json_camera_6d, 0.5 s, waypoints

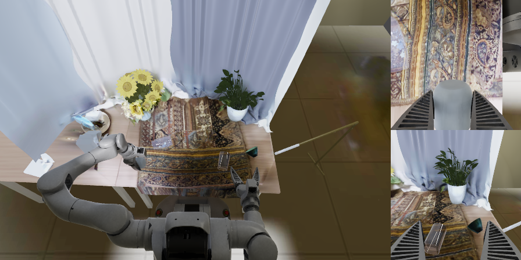R 250 201 1215, 4 -59 80, 100 2 -3, 119. L -330 198 1412, 14 44 89, -2 90 -44, 73. Camera 1365, 0 -54 -84
{"right": {"position": [0.250, 0.201, 1.215], "rotation": [0.003, -0.803, -0.595, 0.999, 0.024, -0.027], "gripper": 0.119}, "left": {"position": [-0.330, 0.198, 1.412], "rotation": [0.989, -0.043, -0.141, -0.024, 0.896, -0.443], "gripper": 0.073}}

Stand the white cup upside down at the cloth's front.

{"right": {"position": [0.250, 0.201, 1.215], "rotation": [0.003, -0.803, -0.595, 0.999, 0.024, -0.027], "gripper": 0.119}, "left": {"position": [-0.180, 0.180, 1.408], "rotation": [0.744, -0.372, -0.555, 0.133, 0.896, -0.423], "gripper": 0.033}}
